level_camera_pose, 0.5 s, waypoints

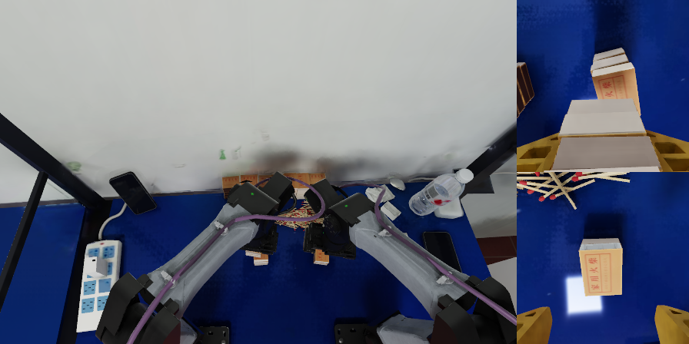R 169 764 187, 1 100 -1, 99 -1 -15, 65. L -12 719 187, -1 100 -1, 99 1 -16, 36. Camera 846, 0 88 47, 100 1 0
R542691297501600499599499485065 L497680297499600499599501484036

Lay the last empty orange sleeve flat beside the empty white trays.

R542693297500600499599500484066 L497681296500600500599500484031
